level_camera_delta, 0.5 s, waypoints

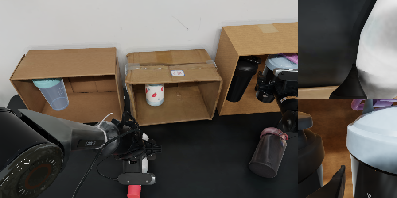R 418 522 586, 14 12 98, 99 0 -14, 97. L -52 599 345, 1 91 41, -100 0 2, 62. Camera 635, -2 73 68, 100 3 0

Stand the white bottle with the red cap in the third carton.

R493503447493500502501 L498468499503496497487
